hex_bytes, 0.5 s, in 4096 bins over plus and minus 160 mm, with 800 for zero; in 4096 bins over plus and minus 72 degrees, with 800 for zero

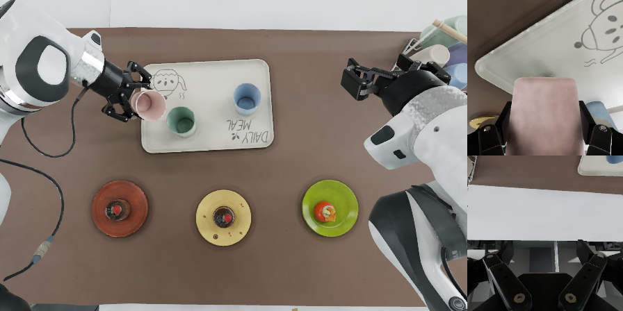R 251 505 232, -8 67 74, -100 -2 -9, 87. L -215 762 225, 50 84 -22, 47 -5 88, 69. Camera 862, 1 99 12, 100 -1 0

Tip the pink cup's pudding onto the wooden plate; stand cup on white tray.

80080080080080080000E8639998DB6B66766D3AB0
